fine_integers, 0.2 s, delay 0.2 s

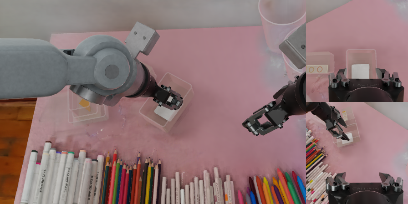R 426 -210 163, 20 43 -88, 73 -66 -16, 82. L 498 -12 59, 23 -15 -96, -50 -87 1, 70. Camera 145 -205 871, 37 25 -89, 10 -97 -23
42585,-20999,16289,-25508,-10749,-5076,8171,49811,-1214,5918,29291,-7770,4038,7016

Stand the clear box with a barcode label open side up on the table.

42638,-20859,16307,-25500,-10767,-5076,8296,49776,-1054,5521,29507,-7856,3866,5906
